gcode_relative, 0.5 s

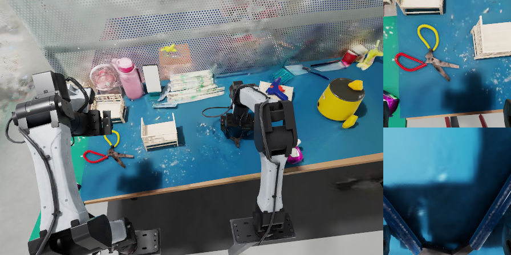R 392 -220 17, -2 0 -100, -16 -99 0, 98. L 280 272 304, 48 -2 -87, -2 -100 1, 98. Camera -127 9 847, 56 -4 -83, -10 -99 -2

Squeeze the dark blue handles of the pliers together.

T1 G91 G1 X-0.4 Y-0.7 Z3.5 A-0.1 B0.7 C0.3 S98.2
